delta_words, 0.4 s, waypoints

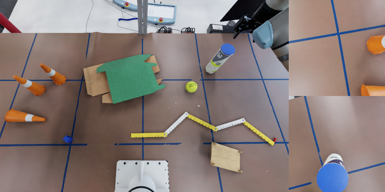R 474 502 478, 0 100 -1, 97 0 -24, 88. L -827 568 251, -1 100 5, 99 2 -17, 88. Camera 796, 1 94 35, 100 -1 0

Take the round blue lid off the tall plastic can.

R left 22 down 82 away 12 cw 1
